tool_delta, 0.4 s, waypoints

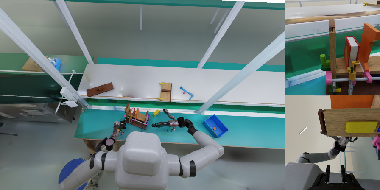R 111 999 267, -99 -11 -13, -11 99 -4, 24. L -155 1100 332, 33 40 86, 93 0 -36, 6. Camera 1196, 1 87 49, 100 -2 0

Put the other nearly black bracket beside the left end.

R500500500500500500501 L503500506500500500494
